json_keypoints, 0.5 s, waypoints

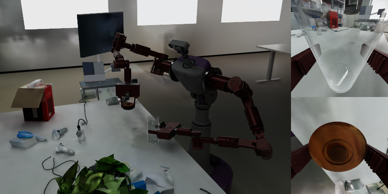R 534 -202 179, 1 0 -100, 79 -61 1, 79. L 503 47 89, 36 -92 -18, -93 -36 0, 76. Base. Camera 1478 1294 888, -55 -76 -34, -81 59 0
{"right": {"points": [533.8, -201.7, 299.3, 495.1, -171.9, 179.0, 573.6, -232.6, 179.7]}, "left": {"points": [459.8, 156.7, 110.6, 458.2, 29.3, 89.5, 547.4, 64.2, 89.3]}, "base": [0.0, 0.0, 0.000]}

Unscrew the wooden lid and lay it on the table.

{"right": {"points": [549.9, -314.0, 192.3, 525.9, -279.7, 72.2, 573.9, -349.2, 72.5]}, "left": {"points": [459.8, 156.7, 110.6, 465.6, 32.2, 89.4, 540.0, 61.3, 89.4]}}
